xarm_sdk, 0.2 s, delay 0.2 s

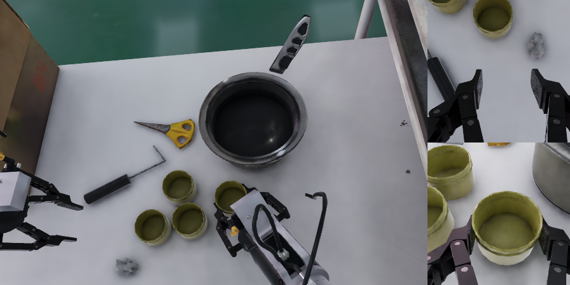R 370 87 25, 69 53 -50, 61 -79 0, 61. L 284 344 125, 4 -51 -86, -100 -5 -2, 50. Camera 149 -2 701, 44 17 -88, 8 -99 -15
right.set_servo_cartesian([369.6, 86.6, 25.4, 179.7, -59.9, 37.7])
right.set_gripper_position(524)
left.set_servo_cartesian([284.2, 343.9, 125.5, -178.8, -30.8, -87.8])
left.set_gripper_position(433)

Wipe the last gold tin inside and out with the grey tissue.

right.set_servo_cartesian([376.2, 89.8, 23.3, 179.5, -60.6, 37.9])
right.set_gripper_position(430)
left.set_servo_cartesian([284.1, 343.9, 125.4, -178.8, -30.8, -87.9])
